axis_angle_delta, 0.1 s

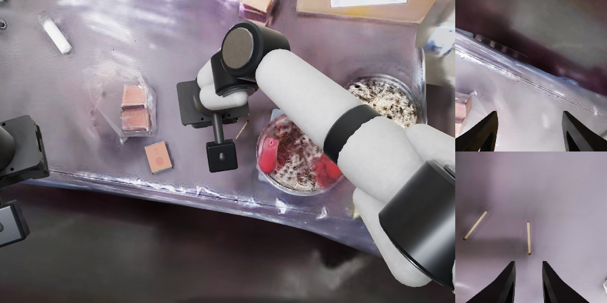R 506 111 43, 17 3 -99, -17 99 0, 21. L 356 351 172, 0 0 -100, -33 94 0, 51. Camera 182 84 739, 35 0 -94, 1 -100 0

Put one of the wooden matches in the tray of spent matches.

right position: 0.0 -0.1 -0.5; rotation: 0.05 0.13 0.99 0.7; gripper: 2.1
left position: 0.0 0.0 0.0; gripper: 5.1
